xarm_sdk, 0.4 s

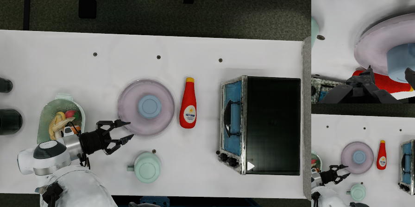R 426 113 93, 24 -78 -58, 94 34 -7, 44. Camera 504 28 935, 4 -2 -100, 2 -100 3
arm.set_servo_cartesian([426.3, 112.9, 93.2, -173.3, 54.1, 115.6])
arm.set_gripper_position(448)

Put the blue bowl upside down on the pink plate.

arm.set_servo_cartesian([428.1, 114.0, 92.2, -173.9, 53.9, 114.9])
arm.set_gripper_position(454)
